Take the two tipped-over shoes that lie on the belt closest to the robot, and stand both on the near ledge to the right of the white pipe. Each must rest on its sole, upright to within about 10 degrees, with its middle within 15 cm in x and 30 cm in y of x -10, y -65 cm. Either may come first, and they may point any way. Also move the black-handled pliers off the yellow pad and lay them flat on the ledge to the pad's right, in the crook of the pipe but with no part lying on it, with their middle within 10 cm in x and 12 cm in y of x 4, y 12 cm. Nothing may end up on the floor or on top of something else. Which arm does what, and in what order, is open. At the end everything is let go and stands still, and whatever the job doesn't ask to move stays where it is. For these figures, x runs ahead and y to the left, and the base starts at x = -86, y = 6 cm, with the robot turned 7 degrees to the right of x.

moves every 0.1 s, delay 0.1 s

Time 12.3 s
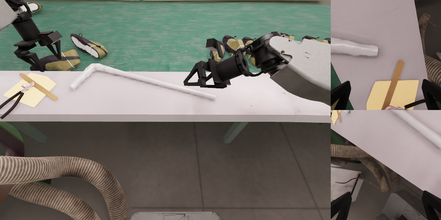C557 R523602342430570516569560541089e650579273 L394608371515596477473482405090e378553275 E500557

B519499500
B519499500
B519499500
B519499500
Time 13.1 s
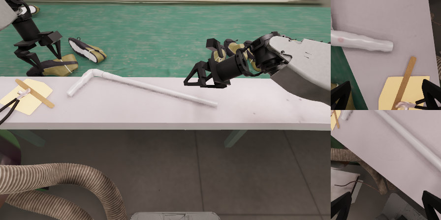C556 R523600343430570517569560540089e649577273 L393606373515596477472482406090e377551277 E500557

B520499500
B519499500
B519499500
B519499500
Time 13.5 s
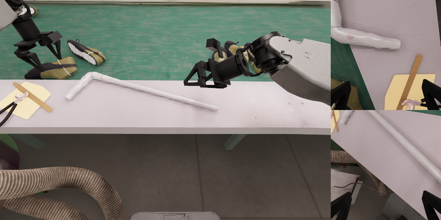C557 R525602337430570516569560540089e651579268 L395608367515596477473482406090e379553271 E500557

B519499500
B520499500
B520499500
B520499500
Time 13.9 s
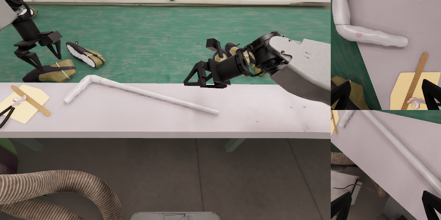C557 R524601342430570516569560541089e651578273 L394607371515596477473482405090e379552275 E500557

B520499500
B519499500
B519499500
B519499500
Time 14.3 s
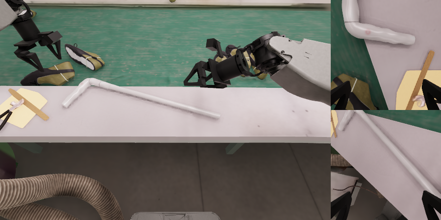C557 R521599342430570516569560541089e648576273 L391605370515596477473482405090e376550275 E500557

B519499500
B520499500
B520499500
B520499500
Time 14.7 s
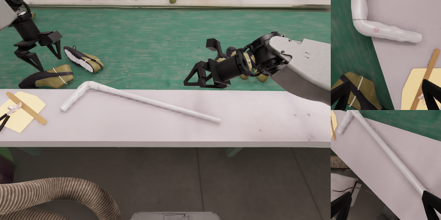C556 R527601342430570517570560540089e653578271 L398607372515596477472482406090e381552277 E500557

B520499500
B519499500
B519499500
B519499500
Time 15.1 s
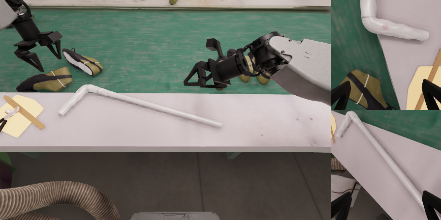C557 R525603341431570518570560539089e650580268 L396609372515596477471482406090e378554277 E500557

B519499500
B519499500
B520499500
B520499500
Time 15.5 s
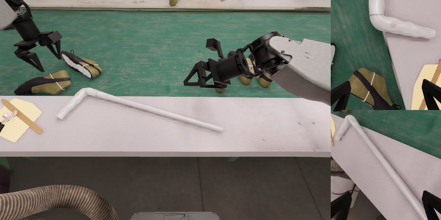C556 R523602345430570516569560540089e650579276 L394608374515596477473482405090e377553278 E500557

B520499500
B520499500
B519499500
B519499500
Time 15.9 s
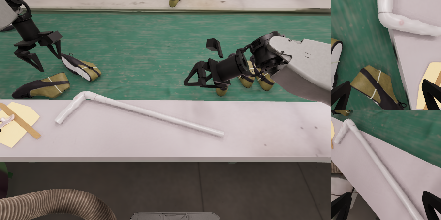C557 R522601343430570516569560541089e649578274 L393607371515596477473482405090e377552276 E500557

B519499500
B519499500
B520499500
B520499500
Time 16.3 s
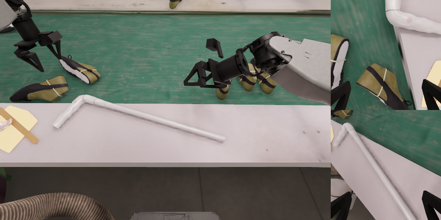C557 R522602348430570516569560540089e648579278 L392608376515596477473482405090e376553281 E500557

B520499500
B520499500
B519499500
B519499500
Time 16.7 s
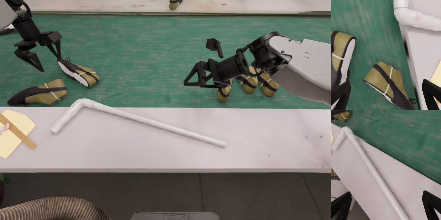C556 R522600344430570516569560540089e648577274 L393606373515596477473482406090e376551277 E500557

B519499500
B519499500
B519499500
B520499500
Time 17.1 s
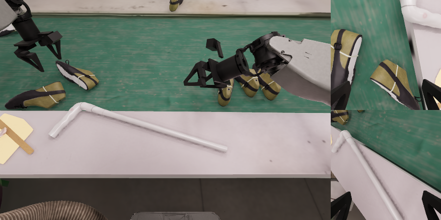C557 R521602343430570515569560542089e649579275 L391608370515596478474482405090e377553274 E500557

B520499500
B520499500
B520499500
B519499500
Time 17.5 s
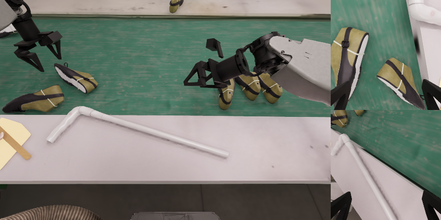C557 R524601342430570517569560540089e651578272 L395607371515596477473482406090e378552275 E500557

B519499500
B519499500
B519499500
B520499500
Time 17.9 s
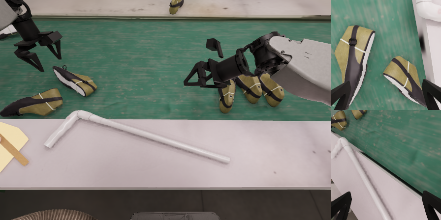C557 R524600343430570516569560540089e650577274 L394606372515596477473482405090e378551276 E500557

B520499500
B520499500
B520499500
B519499500
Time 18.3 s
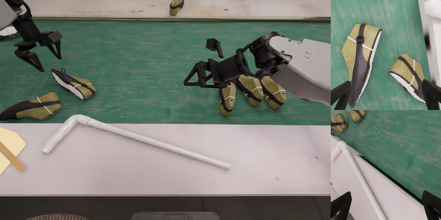C557 R523602342430570516569560541089e651579274 L393608370515596477474482405090e378553274 E500557

B519499500
B519499500
B519499500
B520499500
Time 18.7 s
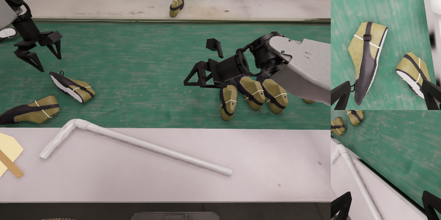C557 R523601342430570516569560541089e650577273 L393606371515596477473482405090e377551275 E500557

B520499500
B520499500
B515499499
B509499500
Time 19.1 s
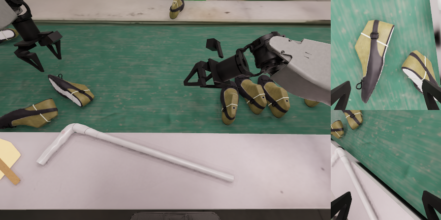C557 R524601342430570516569560541089e651578272 L394607370515596477473482405090e379552274 E500557

hold
hold
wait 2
L501514500
L502527501499501500500
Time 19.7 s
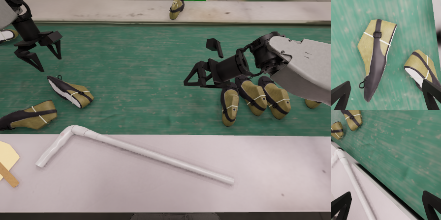C557 R522601341430570516569560541089e649578272 L392607370515596478473482405090e377553274 E500557

L502535501
L502526499497501500500
L502518500
L501515501
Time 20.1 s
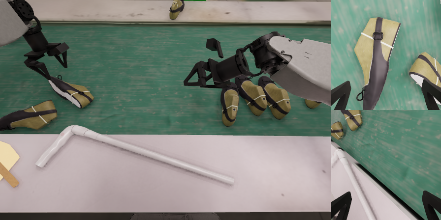C557 R522601341430570516569560541089e649578272 L393619369515596474472479406090e378556276 E500557

L502516501499500500500
L502513501
L503512501
L502510501499501500500
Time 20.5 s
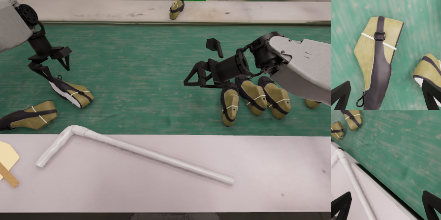C557 R522601341430570516569560541089e649578272 L393623370515596475472479406090e379557277 E500557

L501509500
L501509500
L501509500
L501508500
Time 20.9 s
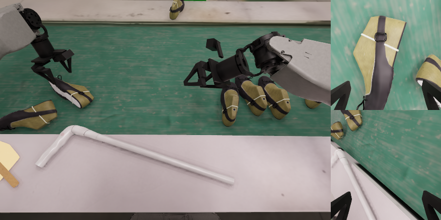C557 R522601341430570516569560541089e649578272 L393626370515595474471479407090e380559277 E500557

L501505500e502506501
L501502500e502505501
L501502499
hold
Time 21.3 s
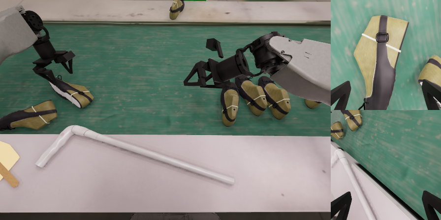C557 R522601341430570516569560541089e649578272 L393627371515595474471479407090e381561278 E500557

hold
L493512505499500500500
L486524510498500501500
L489522508
L495523503
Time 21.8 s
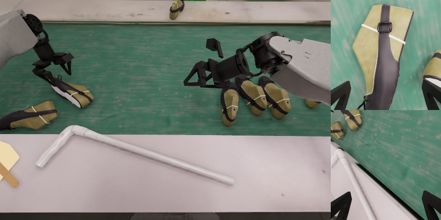C557 R522601341430570516569560541089e649578272 L388633372514595472472477407090e383563280 E500557

L495522502
L492523501
L495514499
L497512499
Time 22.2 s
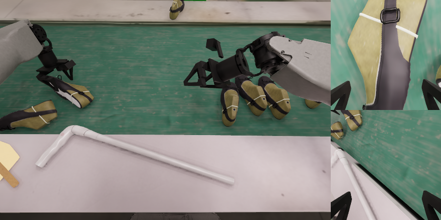C557 R522601341430570516569560541089e649578272 L386641373514595472472477407090e386566282 E500557

L497511499
L497512499
L498510498
L498508499
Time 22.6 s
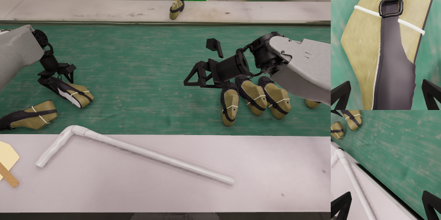C557 R522601341430570516569560541089e649578272 L385645372514595472471477407090e387568282 E500557

L499507500e503508500
L498507500e503508500
L499510498
L499508497
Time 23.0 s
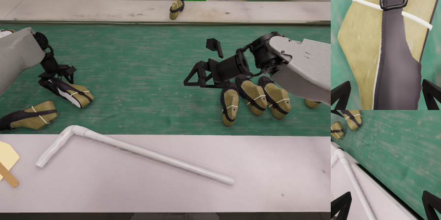C557 R522601341430570516569560541089e649578272 L384647372514595472471477407090e387570282 E500557

L500504499499500500460
L501500501500500500460
L501499500500500500460
L501498500500500500460
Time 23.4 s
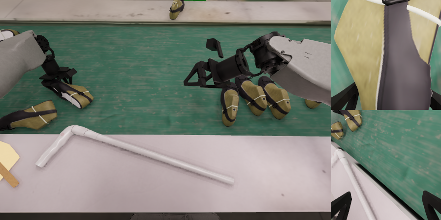C557 R522601341430570516569560541089e649578272 L384649372513595472472477407067e388571282 E500557

L501498500500500500460
L501498500500500500460
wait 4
R499495500 L504485499501501498490
R498491501 L509470499502501497490
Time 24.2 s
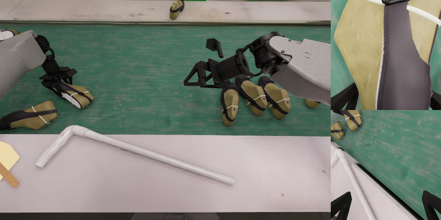C557 R522601341430570516569560540089e648577272 L385649371513595472471477407067e387570282 E500557

R497487501 L512459499503501496490e485478490
R497491500e500491502 L506464502503500497490
R497490500 L503458504504500497490
R498490501 L506457503503501496490
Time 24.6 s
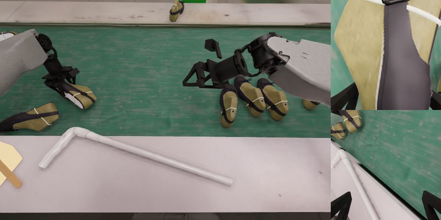C557 R520598342430570516569560541089e647575273 L389641370515595473468479408068e383566279 E500557

R497489501e500481504 L510452502504501495490
R497490500 L508460505504500496490
R498488501 L514461504506501494490e489478492
R497486502e499485502 L519464502507502493490e489474490
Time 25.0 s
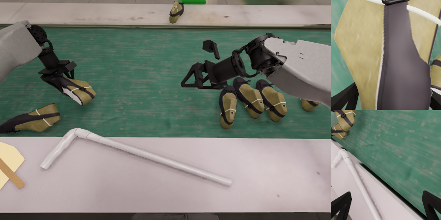C557 R521599342430570517569560541089e648576273 L395635371519595476464484408067e381564277 E500557

R497489500 L525460499507503491490
R497492500 L516464504506502494490
R497488502e498492502 L521471505508502492490
R497487502e497498501 L530478501509503489490
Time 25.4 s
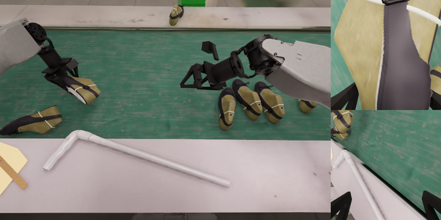C556 R520603343430570516569560541089e648578275 L403632370526595481460492409067e378564274 E500557

R497488501 L534482498509504488490
R496490499 L535483496508505488490
R496489499e498484503 L536483498509505488490
R496487500 L534482500509503487490
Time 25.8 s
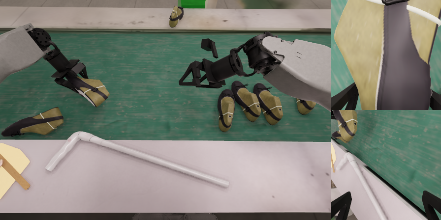C557 R522606339430570516569560540089e650583272 L420637363539591488455508411067e378568265 E500557

R497486501 L534482499509504488490
R496484501 L536482499510504487490
R496486501e497486502 L535482499509504488490
R496488500 L536481499509504487490
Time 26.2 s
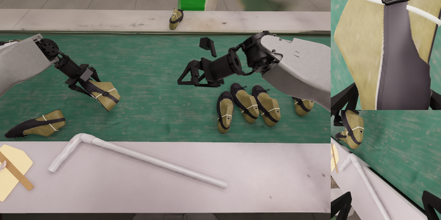C556 R517600344430570517569560540089e645579276 L430635366550586494451523416067e372566267 E500557

R497487501 L538480499510504487490
R496486501e496493502 L536480501510504487490e499497494
R495486501e496487503 L536480500509505487490
R494490499 L539482500510504486490
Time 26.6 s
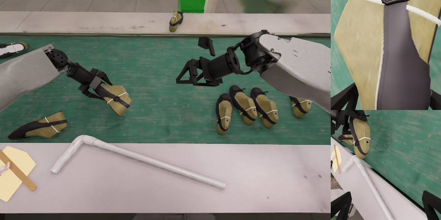C555 R515597346430570516569560541089e643577281 L440634365562579500451538422067e372566265 E500557

R495490500 L538483499509504487490
R492489502e493495504 L538481498509504487490
R490490503 L540478501510504486490
R489497500 L540477502510504486490
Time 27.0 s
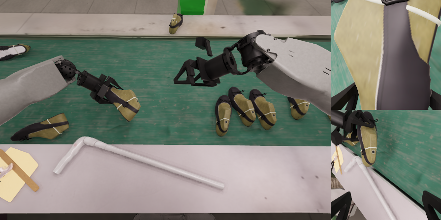C557 R519601343430569518570559541089e646585276 L459641358571570504452553430067e377575260 E500557

R488504498e489510504 L541479500509505486490
R490504500 L540479500509504486490e506512502
R490502501 L539477501509504485490e505515501
R494502501 L528481502506502488490
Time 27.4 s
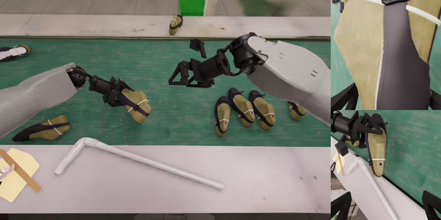C557 R515604342430570516569560540089e642590277 L471640357580560506455566439067e379580260 E500557

R496503501 L523487500504502491490
R496504501 L520484502505502492490
R496504501e502489507 L522479505506501490490
R496503500e504486507 L520478505505501490490
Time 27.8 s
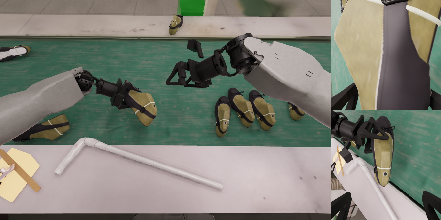C557 R513607342430570515569561540089e641590278 L477642355583555505457570443067e381583261 E500557

R498499502 L519478504505501491490
R501493507 L516479504504501492490
R500498504 L514479505504501492490
R499500502e503491505 L514478506504500492490
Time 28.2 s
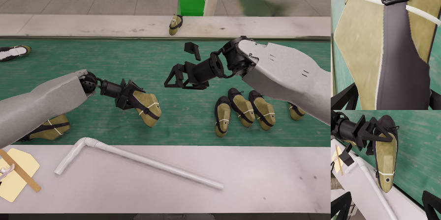C557 R512607343431570516569560540089e642587279 L482641354585552505458573446067e381585261 E500557

R498501501e503489505 L514478507504500492490
L512479506503500492490
R501494504 L510480506503500493490
R501497503 L507480507502499494490
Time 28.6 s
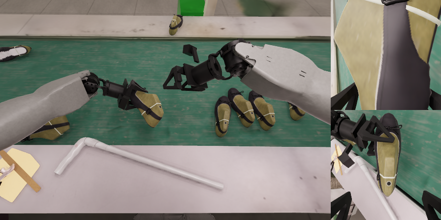C557 R511608342431570515569560540089e642585280 L484641354587549505460575448067e382586261 E500557

R501498502 L506480508502499494490
R500498501 L506479508502499494490
L506479508502499494490
L504482506502499495490
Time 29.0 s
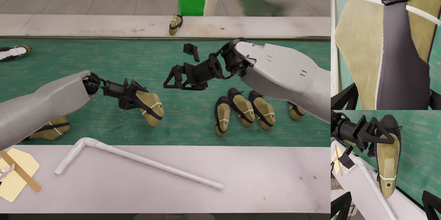C557 R512608343431570515569560540089e642585280 L485638355588547506462577449067e382586261 E500557

L503489503
L501495501
L500496501
L500496501
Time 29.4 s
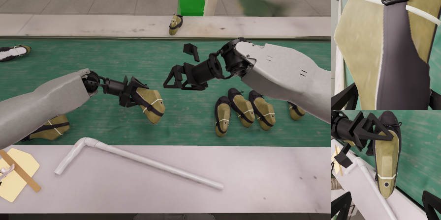C557 R512608343431570515569560540089e642585280 L485637356589545506464578449067e382586262 E500557

L500497501
L500498501
L500498500
hold
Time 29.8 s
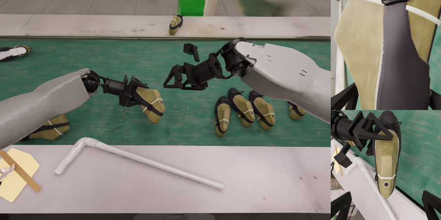C557 R512608343431570515569560540089e641586281 L486636356589545506464578449067e382586262 E500557

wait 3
R490509504499500499500
R479519508
R472523509498499498500
R469524504497499498500
R471524505
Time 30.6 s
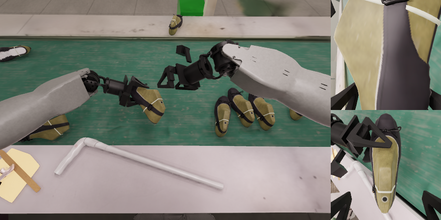C557 R504615347432572515570559539089e634589284 L486636356589545506464579449067e382586262 E500557

R475523506
R484516503
R486513500
R488512501
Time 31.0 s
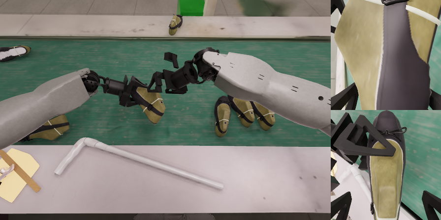C557 R496622348432572514571559539089e627593288 L486636356589545506464579449067e382586262 E500557

R489513502
R489511500
R490510499
R493508500
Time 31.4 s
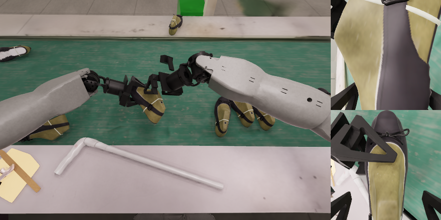C557 R493626350432572515571559538089e624595289 L486636356589545506464579449067e382586262 E500557

R493506500
R494506500
R494507499
R495506499
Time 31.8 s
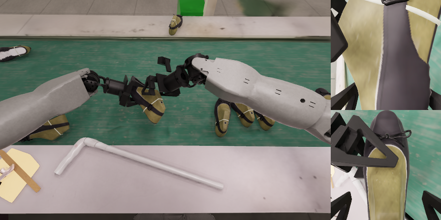C557 R491627350432572515571559538089e622596289 L486636356589545506464579449067e382586262 E500557

R497504499499499499460
R498502499499499499460
R499501499499500500460e497504499
R499501498499500500460e498504498
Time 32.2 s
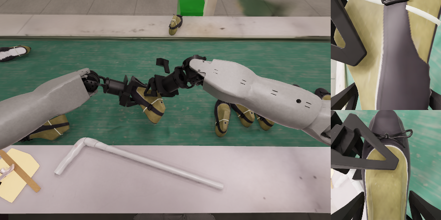C557 R490629351432572514571559538052e621596289 L486636356589545506464579449067e382586262 E500557

R499501497499500500460
R500501498500499500460
R500499499500500500460
hold
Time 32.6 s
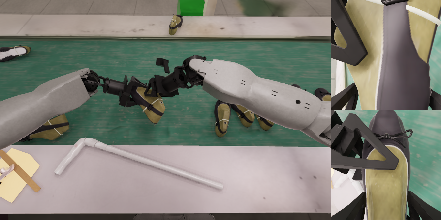C557 R490629350432572514571559538052e621597289 L486636356589545506464578449067e382586262 E500557

hold
hold
hold
hold
L500498501
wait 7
L500498500500500500520
L500498500500500500520
L500498500500500500519
R498496500 L499503499
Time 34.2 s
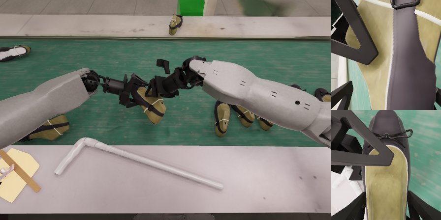C557 R491630351434573515572558537052e621598289 L486635356590544507465579450087e382586262 E500557

R498496500 L499503499
R498497499 L499502499
R499497499 L499502499
R499497499 L486495498
R499497500 L473489497
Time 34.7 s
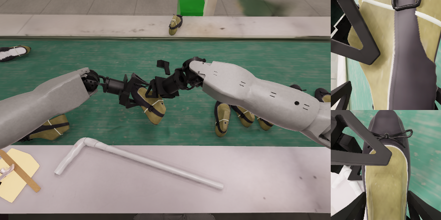C557 R491631350433573514572558537052e621598289 L486635356589544506464579450087e381585261 E500557

R499496500 L465482497
R499496500 L469485500
R499496501 L469490499499498502500
R498494501 L466497494498498504500
